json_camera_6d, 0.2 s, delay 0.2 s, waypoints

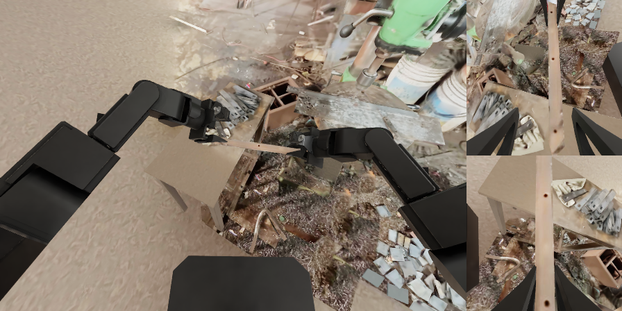R 175 -15 630, -58 6 82, 17 -97 20, 20. L -24 -72 588, 71 23 67, -17 97 -16, 59. Base. Camera 749, -1 -51 -86
{"right": {"position": [0.175, -0.015, 0.630], "rotation": [-0.800, -0.254, -0.544, 0.173, -0.965, 0.197], "gripper": 0.020}, "left": {"position": [-0.024, -0.072, 0.588], "rotation": [0.687, 0.000, -0.726, -0.166, 0.973, -0.158], "gripper": 0.059}, "base": [0.000, 0.000, 0.000]}

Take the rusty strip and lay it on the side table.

{"right": {"position": [0.174, -0.019, 0.628], "rotation": [-0.799, -0.252, -0.546, 0.173, -0.966, 0.194], "gripper": 0.000}, "left": {"position": [-0.023, -0.070, 0.590], "rotation": [0.694, -0.007, -0.720, -0.155, 0.975, -0.159], "gripper": 0.060}, "base": [0.000, 0.000, -0.001]}
